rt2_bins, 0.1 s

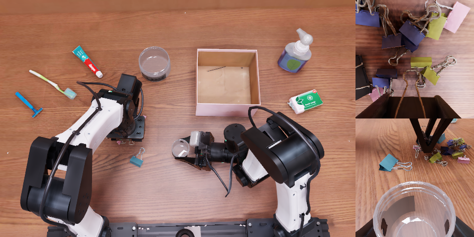R 235 21 31, 17 94 -30, 98 -18 -1, 50. L 280 174 35, -3 0 -100, -5 -100 0, 39. Camera 25 32 908, 33 0 -94, -3 -100 -1

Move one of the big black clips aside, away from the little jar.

0 128 128 128 128 128 128 130 129 128 130 128 126 128 161
